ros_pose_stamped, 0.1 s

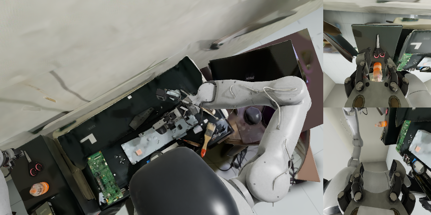R 319 -63 221, -5 99 -9, -1 -9 -100, 76. L 501 481 175, 11 0 -99, 7 -100 0, 34. Camera 172 -7 1251, 20 -11 -97, -49 -87 0
right_pose: {position: {x: 0.3186, y: -0.0627, z: 0.2215}, orientation: {x: -0.739, y: -0.014, z: 0.020, w: 0.674}}
right_gripper: {position: 0.0758}
left_pose: {position: {x: 0.5012, y: 0.4807, z: 0.1752}, orientation: {x: 0.998, y: 0.033, z: 0.054, w: 0.000}}
left_gripper: {position: 0.0339}

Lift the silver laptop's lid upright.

right_pose: {position: {x: 0.3618, y: -0.1405, z: 0.1851}, orientation: {x: -0.747, y: 0.100, z: -0.030, w: 0.657}}
right_gripper: {position: 0.0756}
left_pose: {position: {x: 0.5010, y: 0.4810, z: 0.1752}, orientation: {x: 0.998, y: 0.033, z: 0.055, w: -0.001}}
left_gripper: {position: 0.0344}
